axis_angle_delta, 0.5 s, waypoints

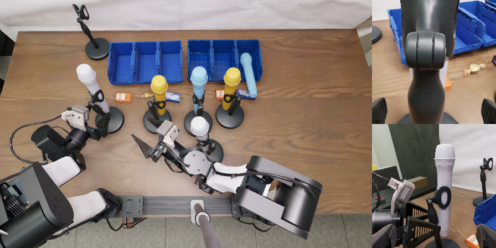R 221 125 227, 59 80 14, 80 -57 -18, 65. L 314 308 120, 89 -36 -29, -36 -93 4, 75. Camera 57 -4 791, 30 1 -95, 0 -100 -1

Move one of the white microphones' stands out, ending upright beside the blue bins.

right position: 0.0 0.0 0.4; rotation: 0.78 -0.61 -0.14 0.5; gripper: 6.6
left position: 0.4 0.3 0.4; rotation: 0.89 -0.29 0.35 1.8; gripper: 0.0
